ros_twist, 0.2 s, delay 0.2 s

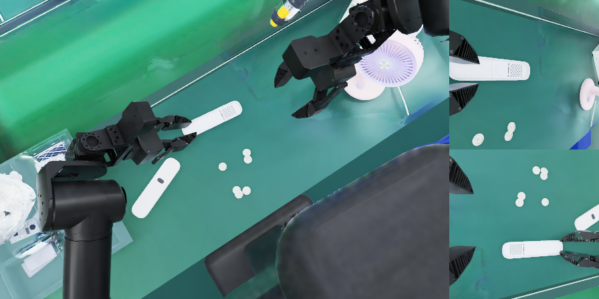R 290 -157 132, 4 42 -91, 100 -9 0, 62. L 371 42 36, -8 -77 -64, -99 11 0, 24. Camera 166 73 739, 17 -11 -98, -54 -84 0

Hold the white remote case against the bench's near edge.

right_twist: {linear: {x: 0.000, y: 0.000, z: 0.000}, angular: {x: 0.00, y: 0.00, z: 0.00}}
right_gripper: {position: 0.062}
left_twist: {linear: {x: 0.000, y: 0.002, z: -0.029}, angular: {x: 0.00, y: 0.00, z: 0.00}}
left_gripper: {position: 0.015}
